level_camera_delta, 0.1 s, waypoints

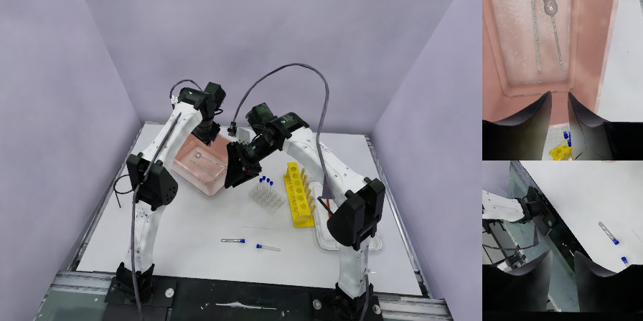R -25 586 395, -72 69 -10, 60 69 41, 30. L -115 639 609, -21 89 41, 58 -23 78, 22. Camera 835, 0 78 63, 100 0 0

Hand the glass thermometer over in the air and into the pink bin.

R500500500500500500499 L496500483491499504501
